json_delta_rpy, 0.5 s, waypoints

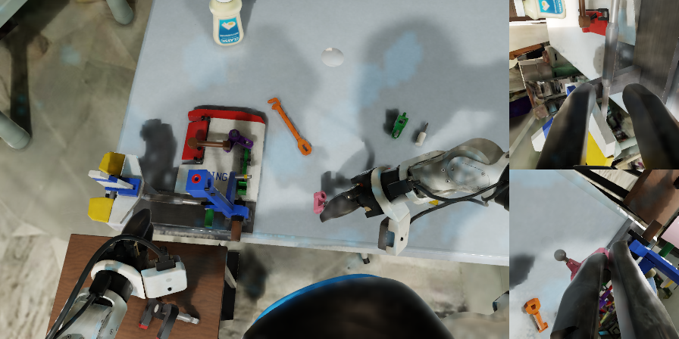R 228 -127 68, 16 68 -71, -26 73 64, 11. L 289 142 94, 76 -43 -48, -43 22 -88, 19. Camera 111 33 661, 33 -11 -94, -32 -95 0

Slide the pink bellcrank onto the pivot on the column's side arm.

{"right": {"position": {"x": 51.7, "y": 77.5, "z": 14.0}, "rotation": {"roll": 26.7, "pitch": -2.0, "yaw": -11.3}, "grip": 0.00}, "left": {"position": {"x": 0.4, "y": -0.3, "z": -0.2}, "rotation": {"roll": 0.1, "pitch": -0.2, "yaw": 0.6}}}
